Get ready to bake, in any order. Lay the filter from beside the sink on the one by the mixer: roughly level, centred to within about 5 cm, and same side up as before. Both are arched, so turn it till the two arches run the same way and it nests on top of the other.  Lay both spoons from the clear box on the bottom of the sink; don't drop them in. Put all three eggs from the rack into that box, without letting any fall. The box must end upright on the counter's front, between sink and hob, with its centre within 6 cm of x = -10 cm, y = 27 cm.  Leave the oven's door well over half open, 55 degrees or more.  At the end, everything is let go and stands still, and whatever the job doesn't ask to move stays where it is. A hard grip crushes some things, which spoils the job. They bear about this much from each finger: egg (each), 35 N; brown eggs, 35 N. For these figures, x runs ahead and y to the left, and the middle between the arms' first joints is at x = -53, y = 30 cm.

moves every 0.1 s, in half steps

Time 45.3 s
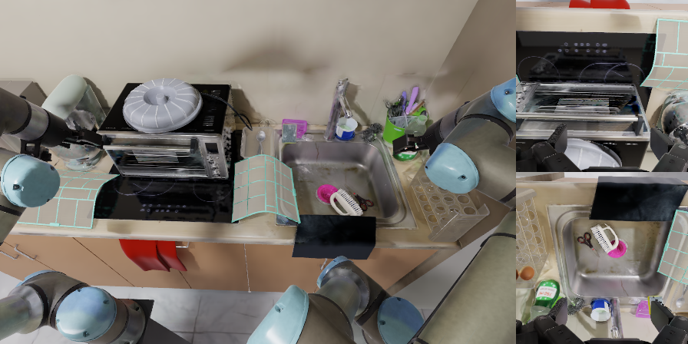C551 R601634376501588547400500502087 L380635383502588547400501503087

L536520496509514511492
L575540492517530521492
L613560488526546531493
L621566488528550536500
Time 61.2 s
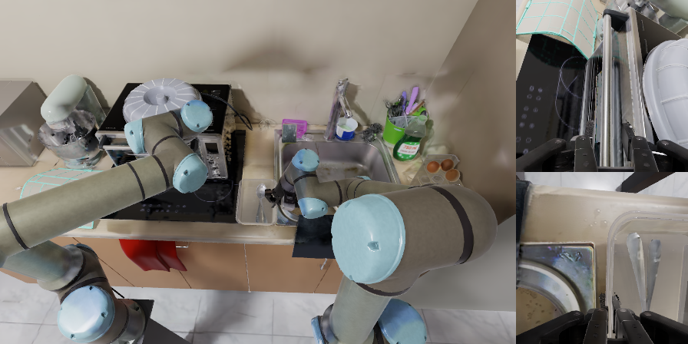C551 R514727391473596509404472504005 L420665412447575541502453588032

hold
R500516500 L500516508
R500530500 L501532514
R500536498 L501546520
R500526498 L499546520
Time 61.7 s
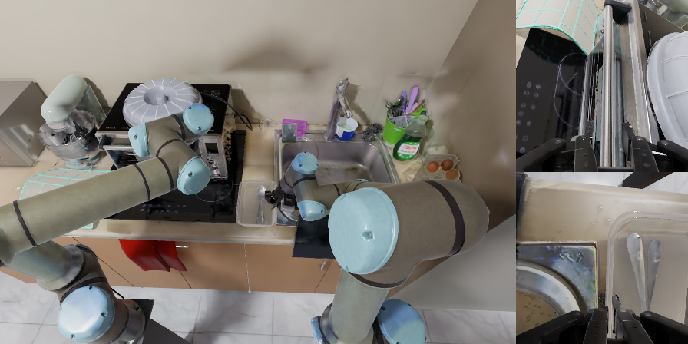C551 R514731391473596510404472503005 L420671414448575541502453588032

R500514498498500500525 L498542502506500500493
R500508496498500500525 L499538484514500501493
R502496496498500500525 L500528452524500499493
R506486494500500500514 L499526436528500499500
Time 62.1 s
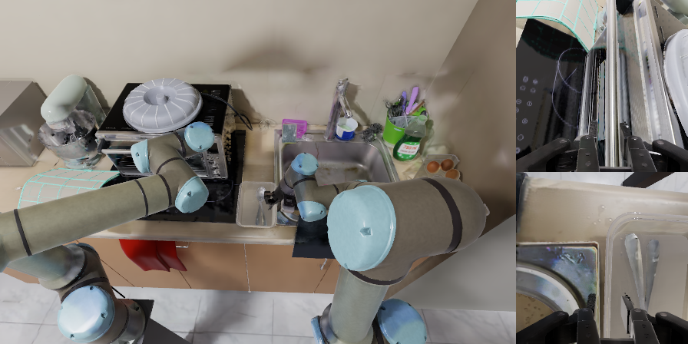C551 R514732391473596509404472504030 L420677410448570548502445583025

R510456495 L498528422532500498500
R510430495502500496500 L498532426532500500500
R465434520509498476514 L498540426534502500500
R418454542516498459514 L498544430536502500500
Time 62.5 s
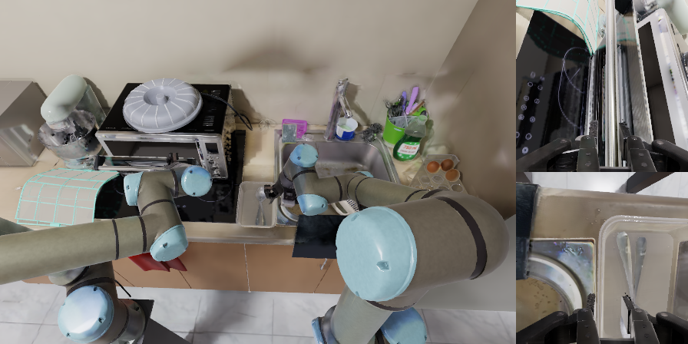C551 R512721393481597513402480502036 L419683397448559562502429570025

R399478549516496455514 L497552434540500498500
R420486536514498465500 L499554438540500498500
R459496518507498480500 L499562442542500498500
R482502505502500492500 L499564446540500500500
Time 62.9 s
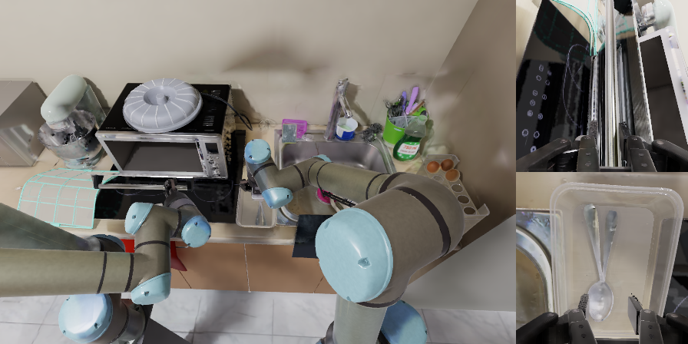C551 R499718399500598521400500500044 L419694385449542575501413549025

R502506498 L498570452540500500500
R500504498 L500572458538500500500
R500504498 L500564468530500500500
R500504496 L499552476520500499500
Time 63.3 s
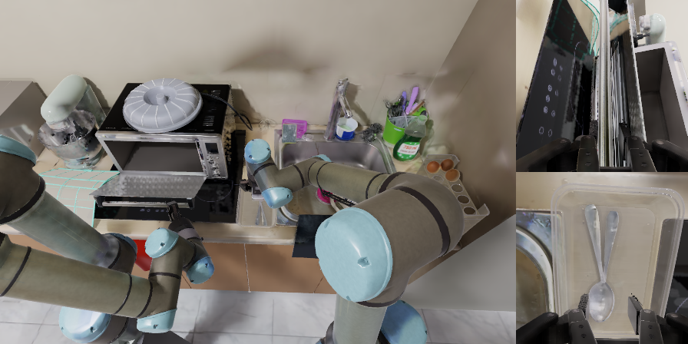C551 R499718399500598521400500500044 L419706378449525582501404529025

R500504498 L499544482512500501500
L499544484508500500500
L499550486
L499556486
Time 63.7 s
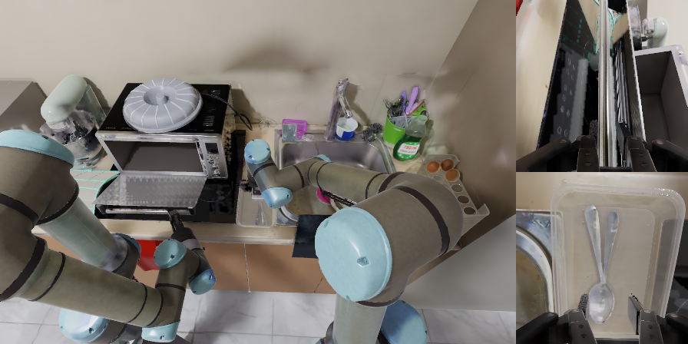C551 R499718399500598521400500500044 L419714375449521583500403525025

L499554490498500500500
L498546492
L498540496494500500500
L498538496
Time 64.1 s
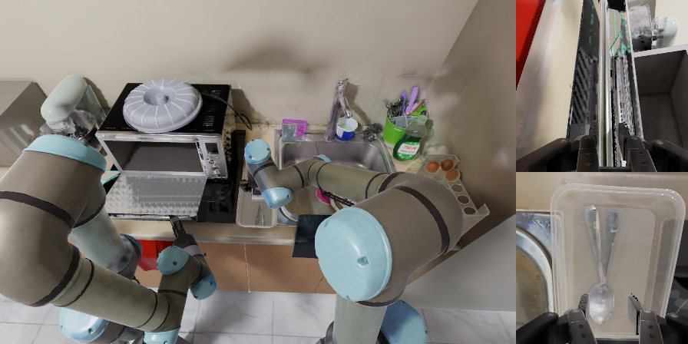C551 R499718399500598520400500500044 L419723374449523583500404527025

L503532488494502502500
L505526478
L514514461
L521504449
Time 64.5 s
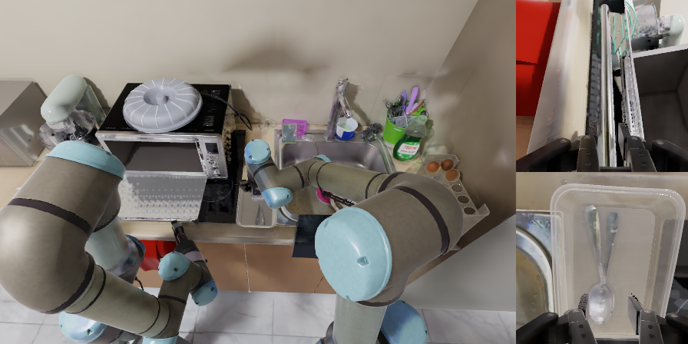C551 R499719399500598520400500500044 L421727369449524583501404529025

L523474447496500500500
L518450453492500500500
L510404470484500499500
L505376482478500501500
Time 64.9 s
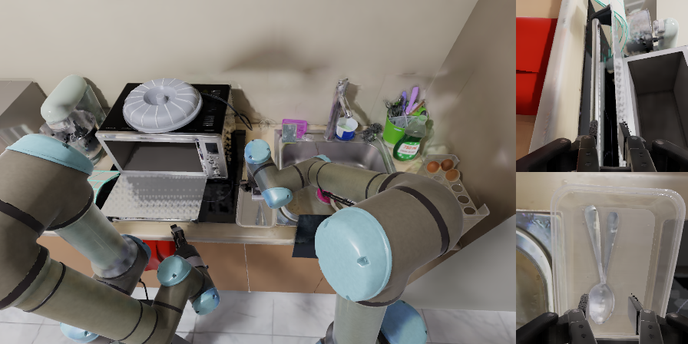C551 R499719399500598520400500500044 L423715362449529581501406535025

L500378494478500499500
L500404496482500499500
L500450498492500500500
L500478498
